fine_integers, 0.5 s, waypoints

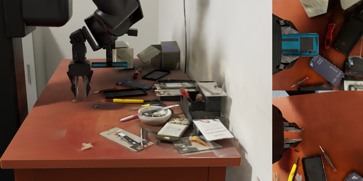R 62 23 30, 1 0 -100, 100 4 1, 27. L 165 321 70, 0 0 -100, 0 -100 0, 77. Camera 195 -1340 460, 5 95 -30, 100 -5 0
6153,2313,2981,21731,22578,163,2702,16467,32143,7005,-31371,-41,-20,7675

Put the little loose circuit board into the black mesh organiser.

3547,844,2600,21318,23060,38,2734,16469,32153,6993,-31375,-68,-26,6588
